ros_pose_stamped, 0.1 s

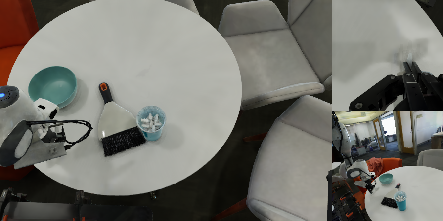R 370 24 33, -3 0 -100, -32 95 1, 8. Camera 58 -342 928, 46 -1 -89, 1 -100 1
pose: {position: {x: 0.3700, y: 0.0241, z: 0.0331}, orientation: {x: 0.162, y: -0.987, z: -0.004, w: 0.013}}
gripper: {position: 0.0078}

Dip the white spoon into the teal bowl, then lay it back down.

pose: {position: {x: 0.3698, y: 0.0228, z: 0.0262}, orientation: {x: 0.166, y: -0.986, z: 0.000, w: 0.003}}
gripper: {position: 0.0003}
